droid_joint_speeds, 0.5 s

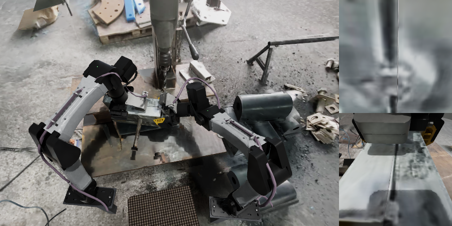R joints 34 92 69 -5 -48 -36, 298 40 255, 7 95 -32, 98 0 22, 75. L joints -26 98 110 -90 -3 67, 304 170 259, 21 -4 -98, -98 5 -22, 74. Camera -141 -35 885, 57 3 -82, 8 -100 1

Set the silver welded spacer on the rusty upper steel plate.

[0.21, 0.29, 0.35, 0.09, 0.38, 0.09, 0.63, 0.47, 0.01, 0.14, 0.04, 0.22, 0.60, 0.64]
